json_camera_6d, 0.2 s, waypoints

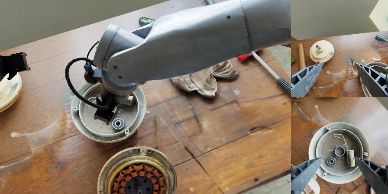R -84 16 719, -20 34 92, 36 -85 39, 82. L -312 -57 647, -11 -7 99, 97 -23 9, 83. Camera 791, 0 -47 -88
{"right": {"position": [-0.084, 0.016, 0.719], "rotation": [-0.910, -0.412, -0.051, 0.361, -0.846, 0.392], "gripper": 0.082}, "left": {"position": [-0.312, -0.057, 0.647], "rotation": [-0.217, -0.972, -0.093, 0.970, -0.225, 0.089], "gripper": 0.083}}

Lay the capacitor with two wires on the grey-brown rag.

{"right": {"position": [-0.070, -0.009, 0.728], "rotation": [-0.928, -0.372, -0.022, 0.346, -0.882, 0.320], "gripper": 0.082}, "left": {"position": [-0.312, -0.057, 0.647], "rotation": [-0.217, -0.972, -0.093, 0.970, -0.225, 0.089], "gripper": 0.083}}
